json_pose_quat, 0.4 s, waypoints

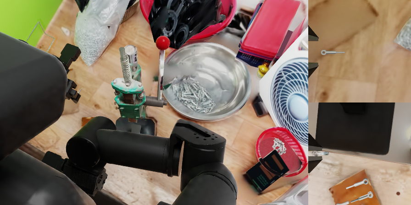R 118 25 42, 4 4 -100, 99 12 5, 9. L 330 266 37, 13 1 -99, 8 -100 0, 36. Camera 58 -206 947, 38 20 -90, 46 -89 0
{"right": {"position": [0.118, 0.025, 0.042], "rotation": [0.002, 0.664, 0.747, 0.030], "gripper": 0.009}, "left": {"position": [0.330, 0.266, 0.037], "rotation": [0.002, -0.997, -0.040, -0.066], "gripper": 0.036}}

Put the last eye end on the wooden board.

{"right": {"position": [0.155, 0.058, 0.043], "rotation": [0.005, 0.573, 0.819, 0.016], "gripper": 0.000}}
